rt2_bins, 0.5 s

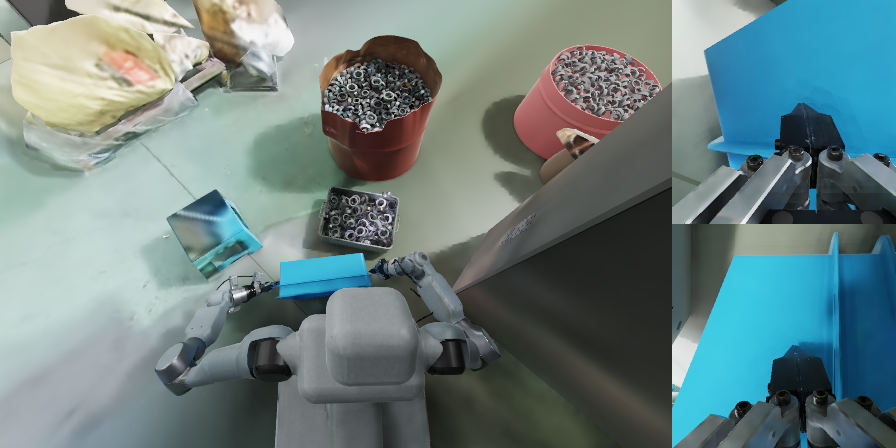R 346 -107 176, 12 53 -84, -94 -20 -26, 0. L 308 294 174, 36 -81 -46, -28 -57 77, 0. Camera -2 55 1550, 40 0 -92, -2 -100 0

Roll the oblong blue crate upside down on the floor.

0 127 128 129 127 128 128 255 129 127 129 128 127 127 255
